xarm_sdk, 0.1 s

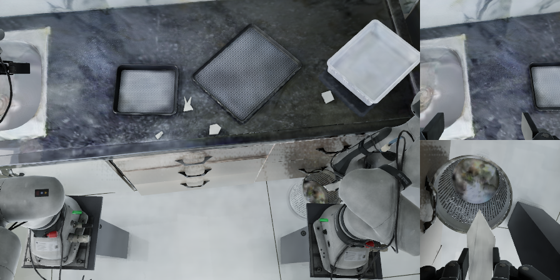R 207 -571 -289, -14 20 -97, -94 -33 6, 31. L 349 518 406, 49 -1 -87, -2 -100 0, 89. Camera -148 -22 1326, 32 0 -95, 3 -100 1
right.set_servo_cartesian([207.1, -571.0, -288.7, 176.3, 13.7, -71.5])
right.set_gripper_position(292)
left.set_servo_cartesian([349.2, 517.6, 405.7, 179.9, -29.1, -1.3])
left.set_gripper_position(846)

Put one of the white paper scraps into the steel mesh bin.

right.set_servo_cartesian([208.3, -570.3, -346.2, 178.1, 15.0, -70.5])
right.set_gripper_position(0)
